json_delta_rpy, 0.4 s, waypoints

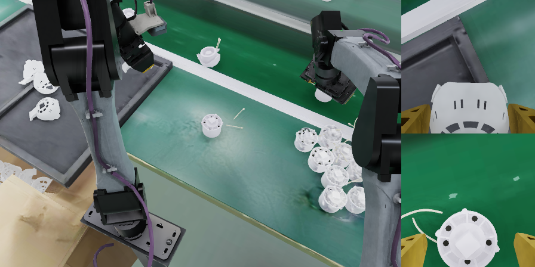R 524 -46 42, 45 -19 -87, -35 -94 1, 72. L 355 411 101, 26 -16 -95, -50 -87 1, 61. Camera -133 8 698, 49 24 -84, 43 -90 0

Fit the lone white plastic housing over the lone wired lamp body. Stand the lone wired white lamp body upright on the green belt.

{"right": {"position": {"x": -10.2, "y": 5.3, "z": 57.2}, "rotation": {"roll": 0.1, "pitch": -1.2, "yaw": -0.2}, "grip": 0.78}, "left": {"position": {"x": -22.0, "y": -57.2, "z": 5.4}, "rotation": {"roll": 3.7, "pitch": 5.1, "yaw": 2.5}, "grip": 0.60}}
